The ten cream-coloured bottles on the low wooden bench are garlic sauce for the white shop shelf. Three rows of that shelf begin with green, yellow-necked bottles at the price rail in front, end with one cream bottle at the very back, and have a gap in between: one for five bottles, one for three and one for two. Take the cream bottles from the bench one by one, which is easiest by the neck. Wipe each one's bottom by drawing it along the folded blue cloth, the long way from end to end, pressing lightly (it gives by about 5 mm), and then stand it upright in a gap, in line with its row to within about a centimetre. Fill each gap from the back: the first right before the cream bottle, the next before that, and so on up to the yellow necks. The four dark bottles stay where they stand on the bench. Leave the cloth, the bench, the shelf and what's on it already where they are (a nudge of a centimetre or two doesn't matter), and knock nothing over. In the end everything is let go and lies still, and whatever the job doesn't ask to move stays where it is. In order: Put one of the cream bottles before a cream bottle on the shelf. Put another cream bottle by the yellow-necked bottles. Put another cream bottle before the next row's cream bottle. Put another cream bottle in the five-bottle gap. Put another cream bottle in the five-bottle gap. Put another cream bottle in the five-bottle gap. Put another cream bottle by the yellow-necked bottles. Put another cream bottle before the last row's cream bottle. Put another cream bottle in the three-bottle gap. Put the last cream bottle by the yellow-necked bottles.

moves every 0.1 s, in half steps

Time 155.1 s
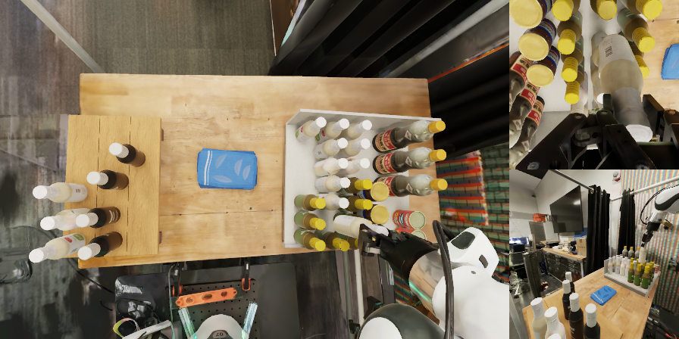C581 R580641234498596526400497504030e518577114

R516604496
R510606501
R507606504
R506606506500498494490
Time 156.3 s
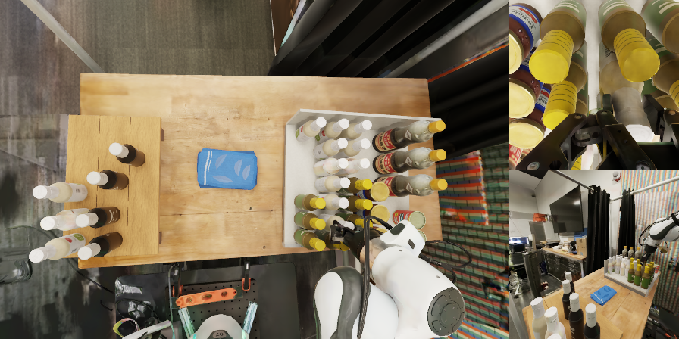C581 R582679233500597525400499504030e521575122

R497522511
R496514510
R496512510
R496512510
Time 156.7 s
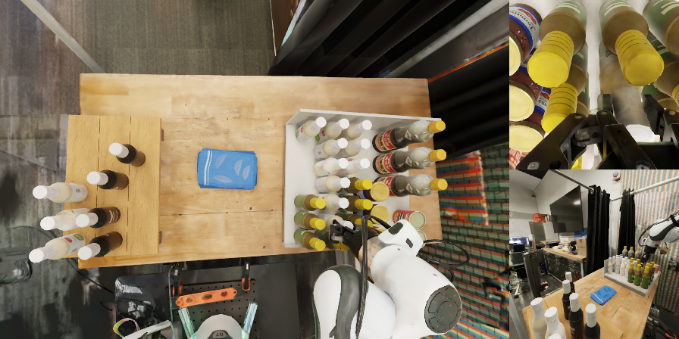C581 R582680233500597525400499504030e521575123

R496512510
R496512507
R496508504
R499504501
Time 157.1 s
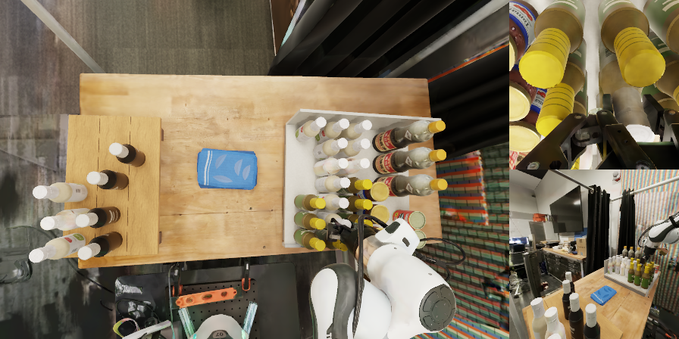C581 R581681234500597526400499503030e521575124

hold
R500504500
R500510500
R500510500
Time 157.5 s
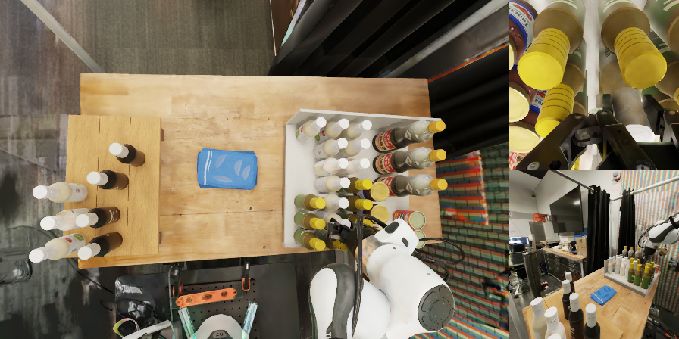C581 R581682234500596526400499503030e521575124

R500508500
R500506500500500500523
R500502500500500500523
R500500500500500500523
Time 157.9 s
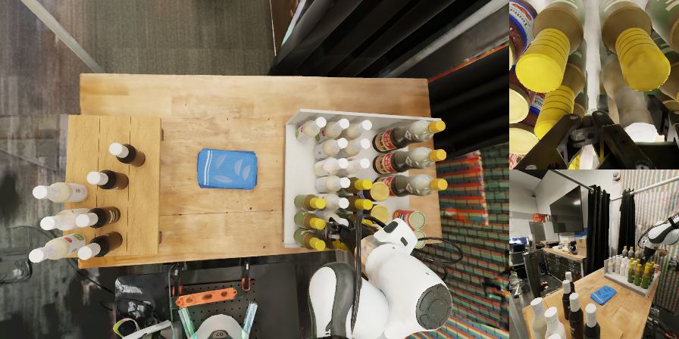C581 R581683234501596527400500503041e522575125

R499500499499500501516
R497480497499498501507
R497462497
R497438497
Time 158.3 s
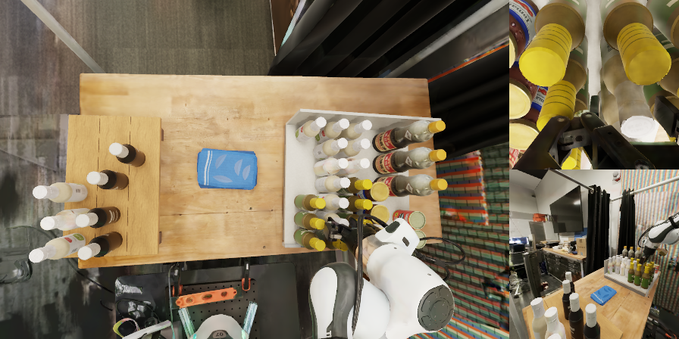C581 R582681235501596528400500503052e522575124

R496422493
R496414487
R499412482494502500500
R502436479493504499500
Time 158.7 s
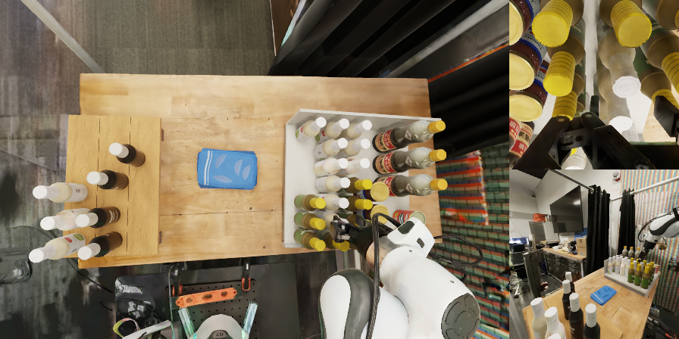C581 R581670237499595530400499501052e521576120

R502460476493504499500
R502482476490504499500
R502494476490504499500
R503496477490504499500
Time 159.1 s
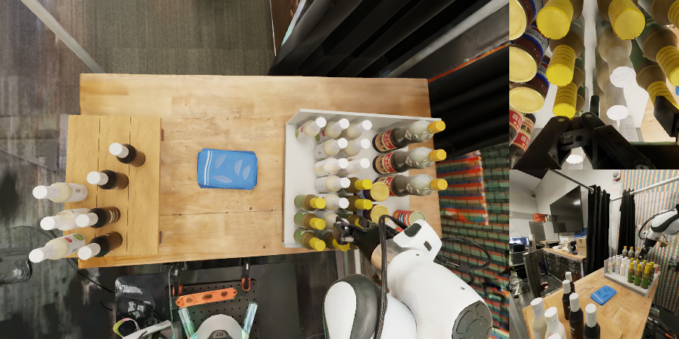C581 R581667237499595530400498501052e521576117

R503496477490504499500
R503494483493504499500
R503494489496504499500
R500496494
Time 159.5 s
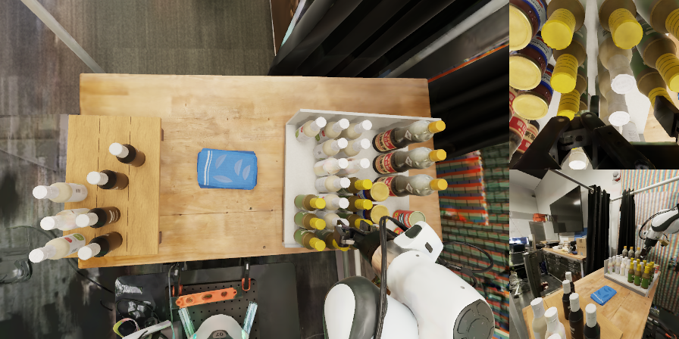C581 R581666234500596527400499503052e520576117

hold
hold
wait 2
R493500510e501498507
R473492532499498499500e501496516
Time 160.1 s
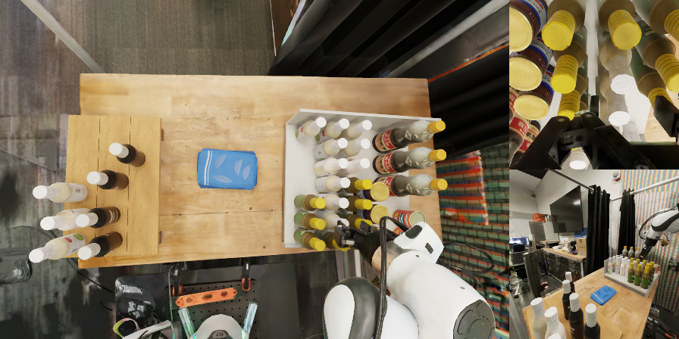C581 R581666234500596527400500504052e520576117

R440480567497496497500e500492531
R396466608497494494500e498486552
R349456643496492493500e494482573
R301454665494492491500e485478593
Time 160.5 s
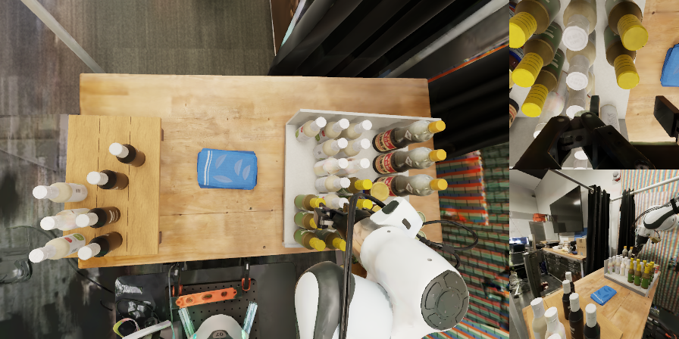C581 R564660248502596527400502500052e519575121

R253456674494490491500e475478606
R317474625496494493500e477482588
R284476614497492494500e468484590
R243478601497490497500e458488589
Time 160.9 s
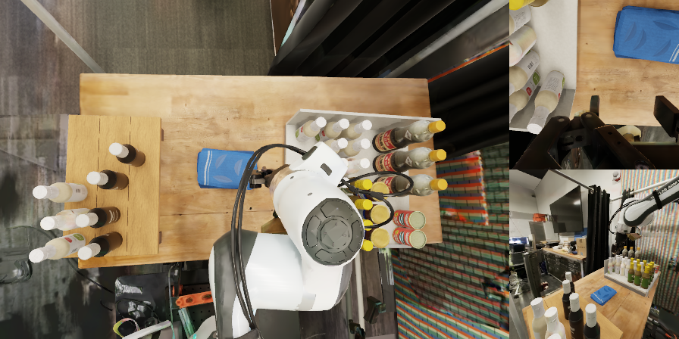C581 R529654268505596526400506495052e516573132

R296482575500492500500e467492569
R237484563499490501500e454494573
R194490540499490504500e444496575
R259494527499492504500e454498559
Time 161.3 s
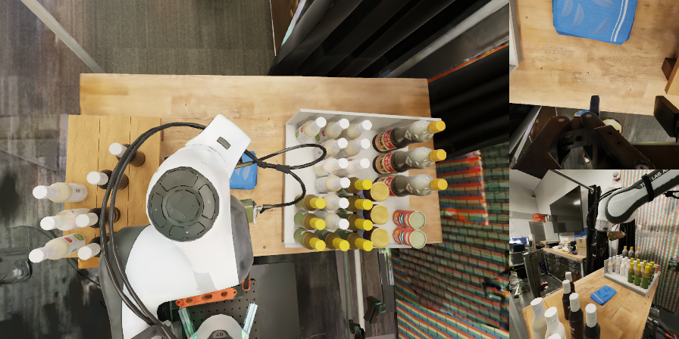C581 R489651275504596528401507489052e510572140

R220498501497490506500e444500560
R206504472497488508500e437502556
R277504476497492508500e452502545
R259506449494490508500e446504542
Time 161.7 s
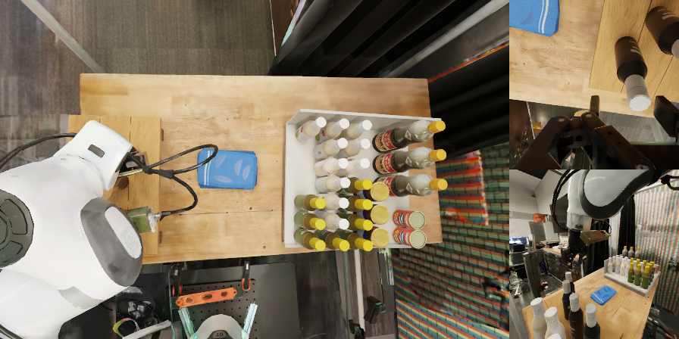C581 R449651270501596528402506482052e503571145

R267510432494492508500e446506539
R266510416493492510500e445506535
R290510415493492510500e449506531
R352510438493494507500e460506525
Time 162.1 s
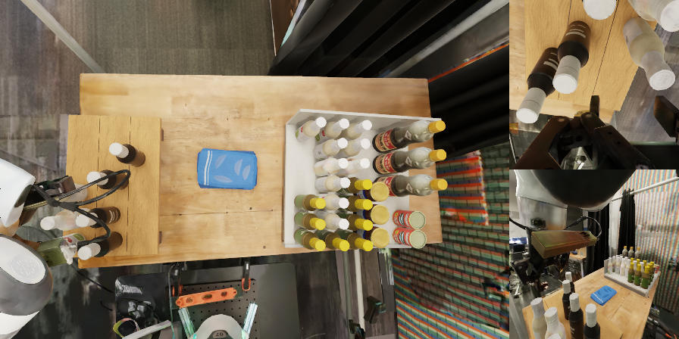C581 R416651257496596527403503477052e497572148

R420508473494498506500e474504520
R466504497496500504500
R487502507496500504500
R490502507496500504500
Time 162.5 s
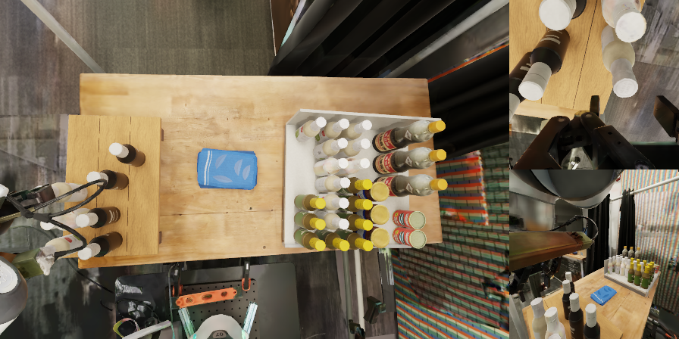C581 R410652254496596527403502477052e495572149

R490502507494500503500
R490502507494500503500
R490502507
R491504506
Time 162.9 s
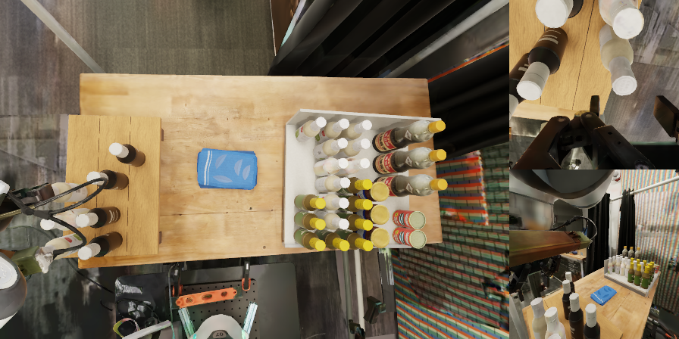C581 R410652255495597526402500478052e494572150

R494502503
R496502499
hold
R499498496
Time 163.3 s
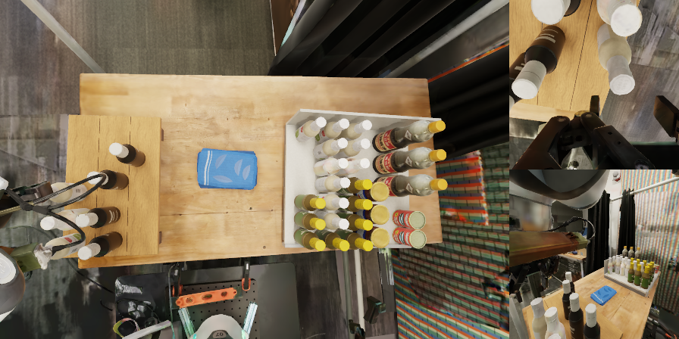C581 R409652255494597525403500477052e493573151

R501498496
R503498497
R504498499
R504498499
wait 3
R503516497
R503534497
R503558497
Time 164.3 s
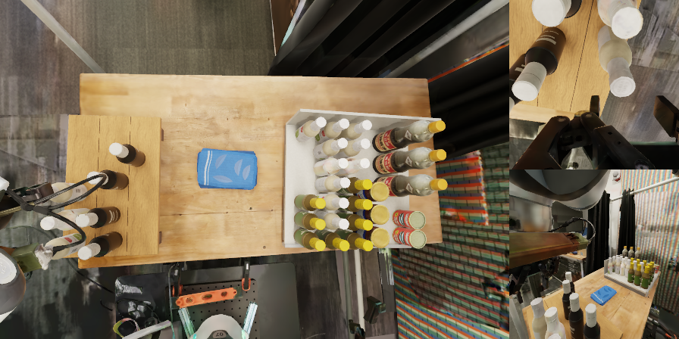C581 R409654255495597524403501477052e493573151

R500576500
R496580504
R494576508504502504500
R494560508504502504500
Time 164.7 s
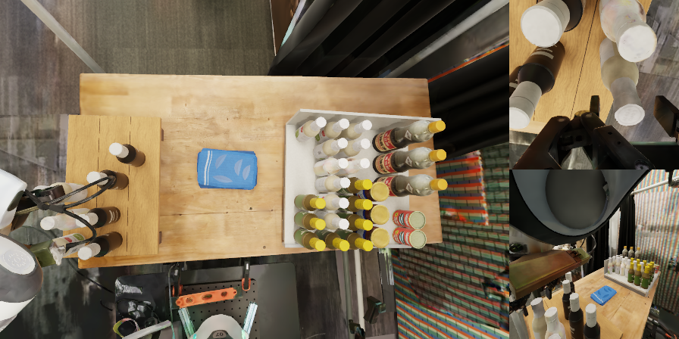C581 R410663254496597522403501476052e492573152

R494546508507502504500
R494530508507502504495
R494520508507502504495
R497514508506502503491
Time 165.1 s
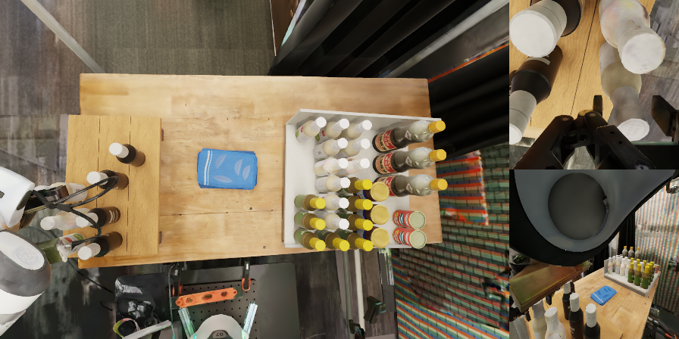C581 R410667254495597522403501476047e491573153

R496512510506504503494
R496512510506504503490
R496512510506504503494
R497512508506502503460
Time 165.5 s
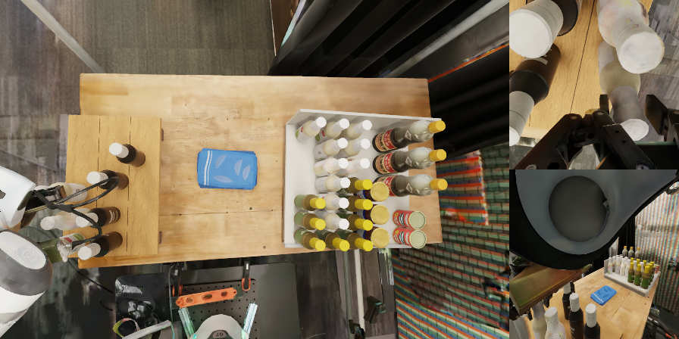C581 R409668254494597523403500476035e491573153

R500510506504502501464
R501506504503500500466
R503502503501500499472
R507488507501500499471
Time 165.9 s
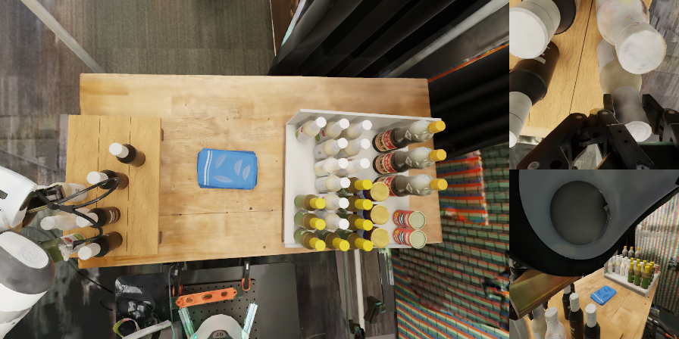C581 R409668255494597524403500477029e491573154

R510474513501500499471
R522462534
R535448555
R543442572500502500490
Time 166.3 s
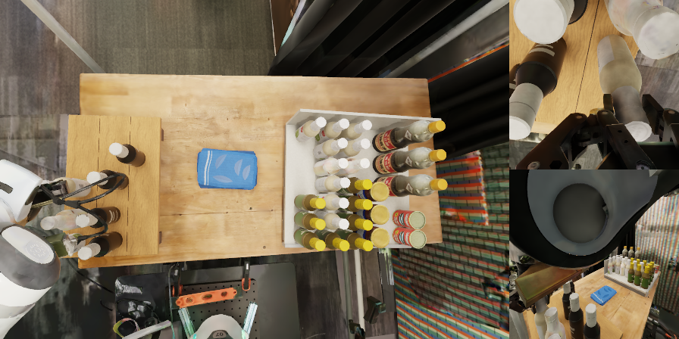C581 R412666259494596526402500479029e492573154

R548442582499502499490
R548452582496504499490
R542460582496504499490
R538468581494504500490
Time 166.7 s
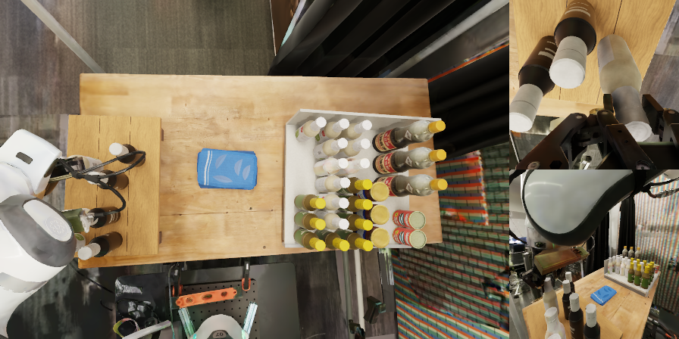C581 R421662271496596528401501483029e492574157

R536474579493504499490
R538478578492504500490
R539478579492502500490
R542480577493502501490
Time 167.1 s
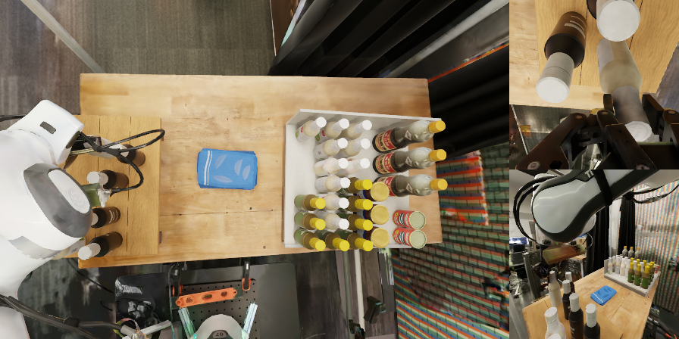C581 R429662283498596528401501487029e490576162

R548480574493502501490
R555480564493504501490
R560482556493504501490
R568482537493504504490
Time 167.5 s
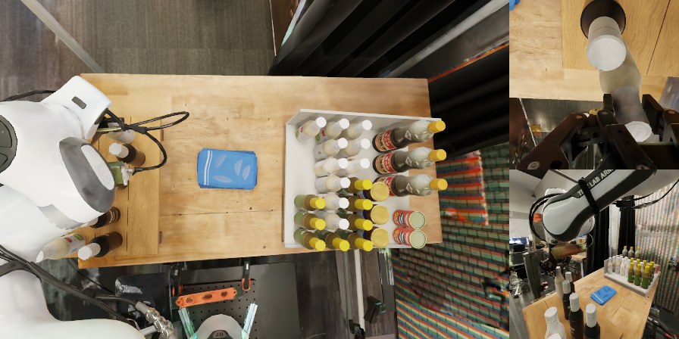C581 R440663293499596528400502492029e490577167

R572484522493502504490
R576484503493502504490
R579486486494502503490
R578490468496502504490
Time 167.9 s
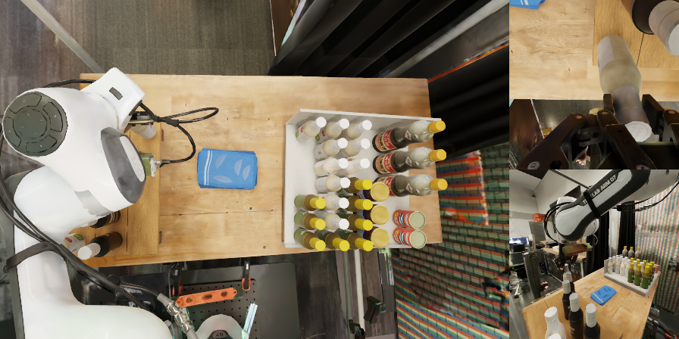C581 R453664296501596527400503496029e492577167

R578490454496502504490
R577490447499502507490
R577492444500502506490
R574500441500502506490
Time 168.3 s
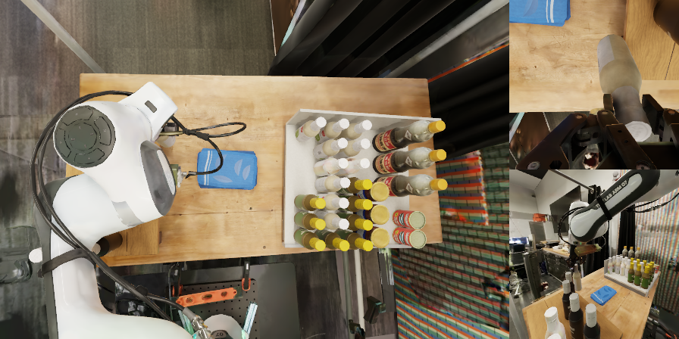C581 R464667292502597525400502500029e496575163

R573508440501502504490
R567518440501502504490
R564526442503502503490
R558534445
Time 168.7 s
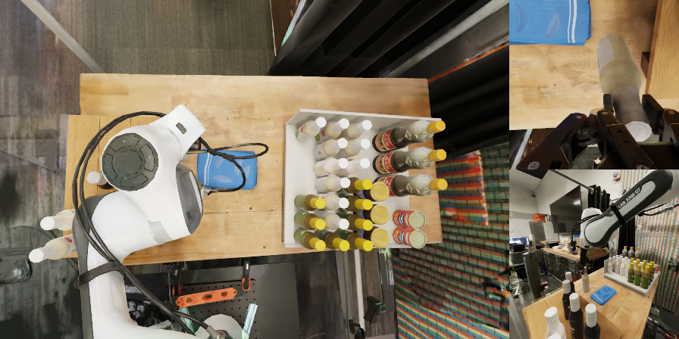C581 R476673284502597524400501504029e500573157

R553538448503500503490
R537522461
R530518468
R524512473
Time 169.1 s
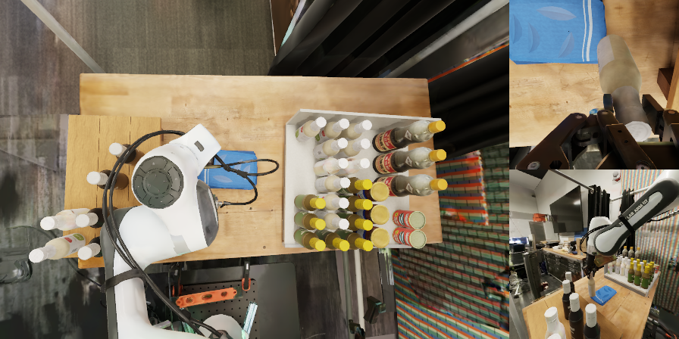C581 R482681279503597524400501506029e502573155

R523510478
R521508482
R517504486
R513500490
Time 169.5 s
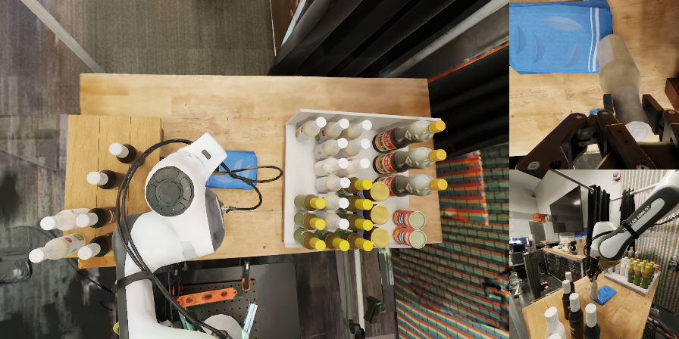C581 R485686275502597524400501506029e503573155

R510496493
R510496496
R510496499
R510496499
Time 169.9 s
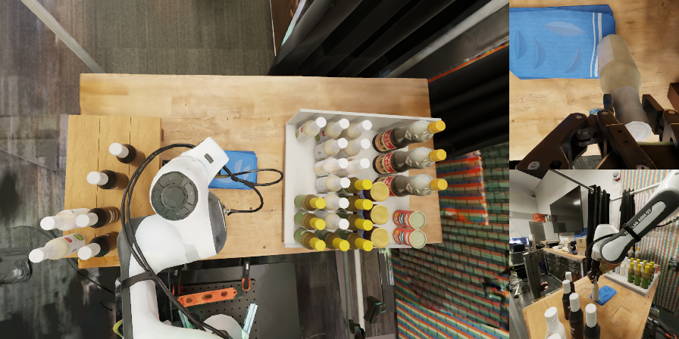C581 R486689274502597524400500506029e503573155

R508494500
R506490503
R506488506
R504484507
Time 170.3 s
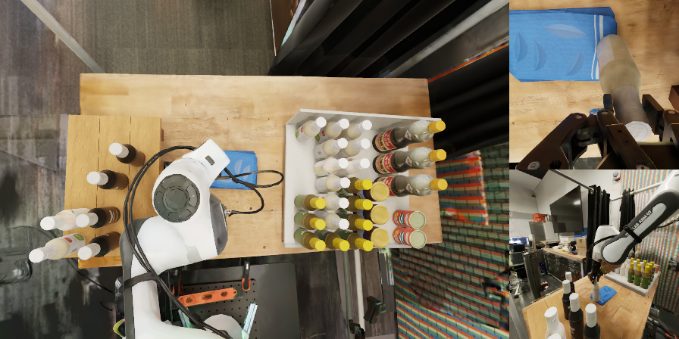C581 R487690274502597525400500506029e503573155

R504484507
R504486507
R504486507
R503486506
R501486504
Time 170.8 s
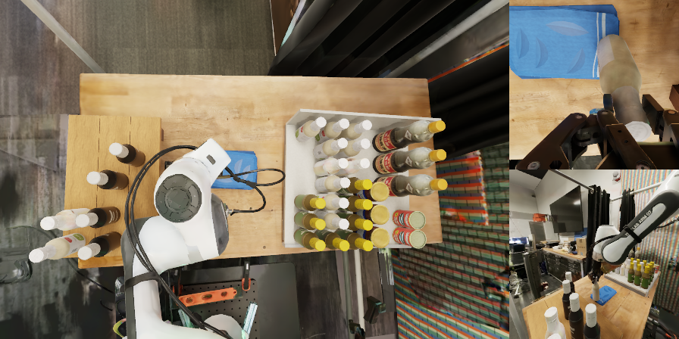C581 R487689274502597525400501504029e503573155

R500488503
R497490503
R497494500
hold
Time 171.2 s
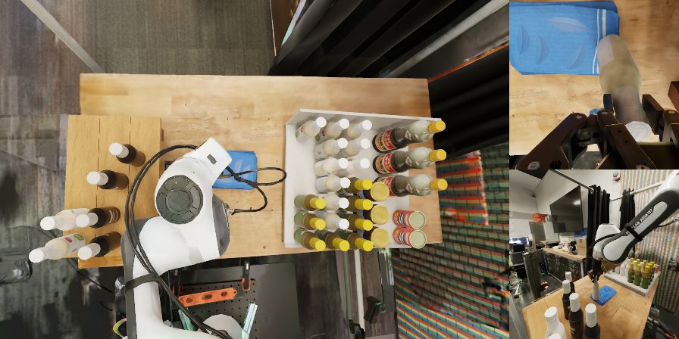C581 R487688275501596526400500504029e504572154

hold
hold
hold
R499512499499502501490
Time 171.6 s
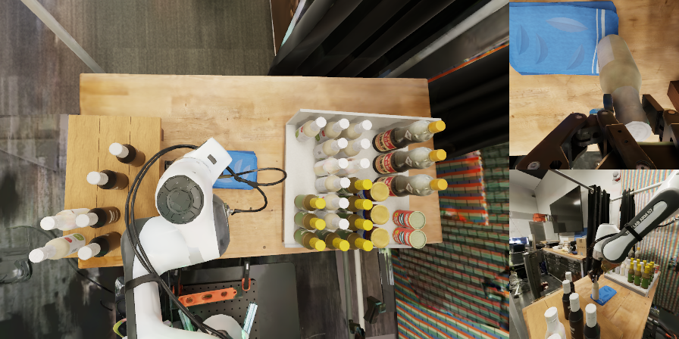C581 R487688275501597526400500504029e504572154

R499524499
R510528499
R524530499500500503490
R547526499
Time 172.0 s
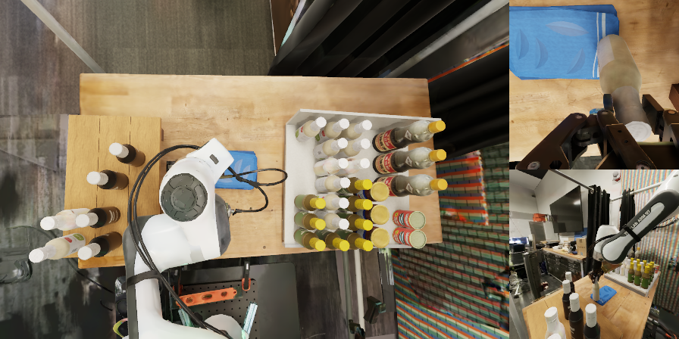C581 R489690274500597525400499505029e504573155

R568520498
R582516498
R588516492
R588514489
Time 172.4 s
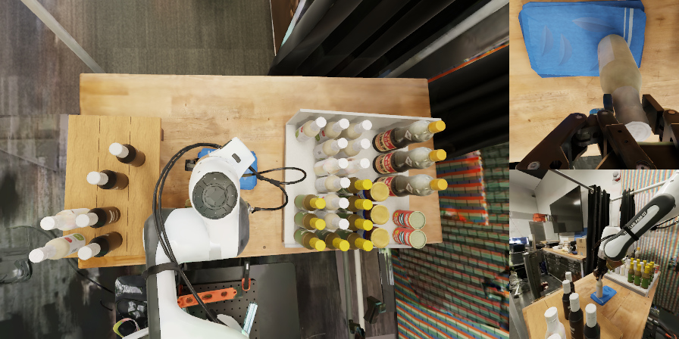C581 R500690275499597525400498505029e505573155

R585514486
R584514485
R582514484
R584514482
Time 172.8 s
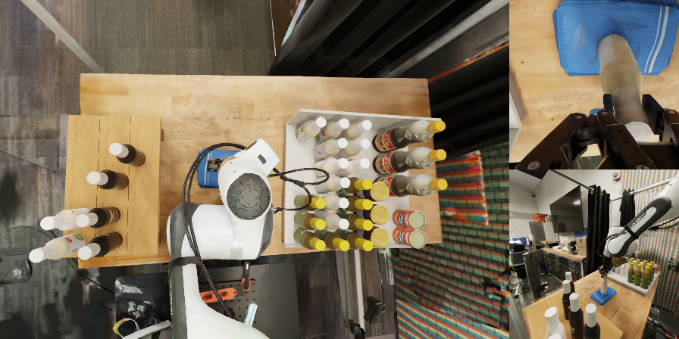C581 R512690275499597526400498505029e507573155

R584514482
R582514484
R579514484
R568510486
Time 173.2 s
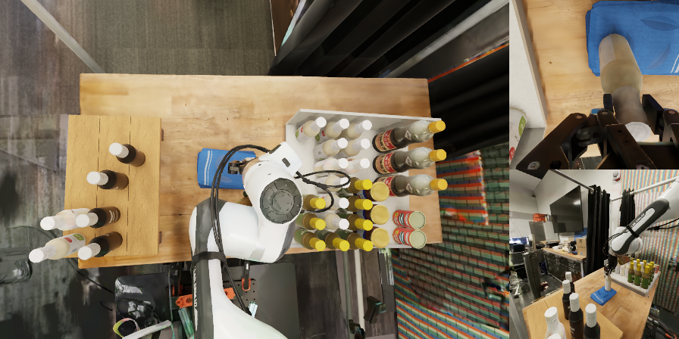C581 R523690274499597526400497505029e509573154

R557508489
R548486495
R544466502
R551452512
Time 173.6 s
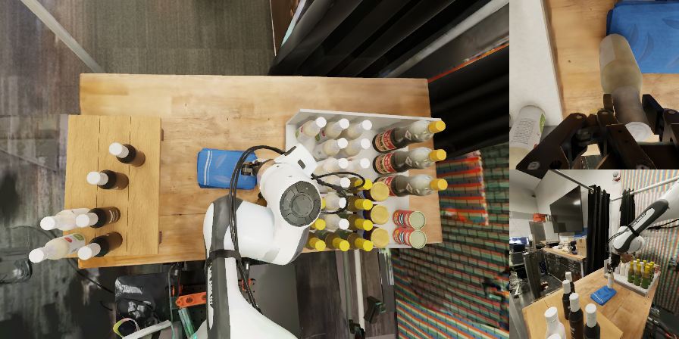C581 R532688273499596527400498505029e510573154

R559442517
R571442523
R576448526
R579458529496498499490
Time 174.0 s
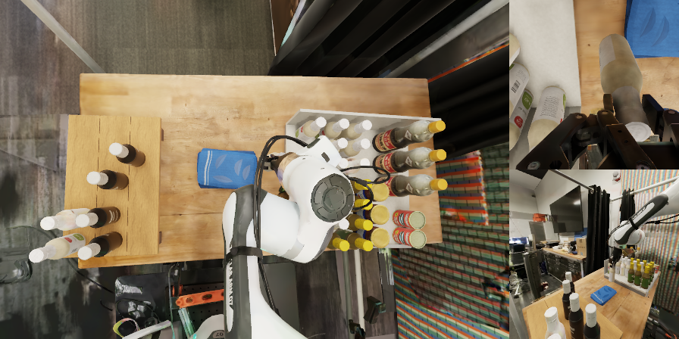C581 R540680276499596528400498504029e511573153

R582466535
R586478539
R587486543
R590502546
